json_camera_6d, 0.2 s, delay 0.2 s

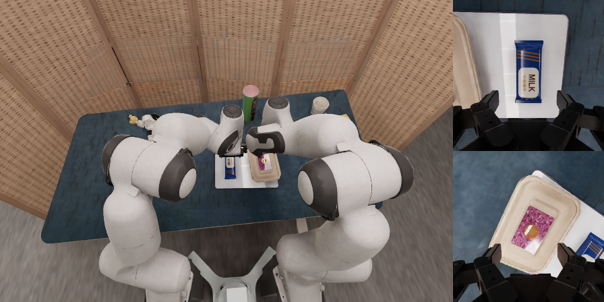R 179 0 1159, 2 50 87, -83 50 -27, 74. L 19 20 1197, -1 48 88, -100 3 -2, 78. Camera 1143, -1 -51 -86
{"right": {"position": [0.179, 0.000, 1.159], "rotation": [0.562, 0.712, -0.421, -0.827, 0.495, -0.265], "gripper": 0.074}, "left": {"position": [0.019, 0.020, 1.197], "rotation": [0.035, 0.875, -0.483, -0.999, 0.028, -0.022], "gripper": 0.078}}

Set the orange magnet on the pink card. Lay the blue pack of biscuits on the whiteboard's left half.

{"right": {"position": [0.178, -0.021, 1.109], "rotation": [0.569, 0.705, -0.423, -0.822, 0.496, -0.279], "gripper": 0.085}, "left": {"position": [0.015, 0.006, 1.153], "rotation": [0.026, 0.861, -0.507, -1.000, 0.027, -0.004], "gripper": 0.085}}
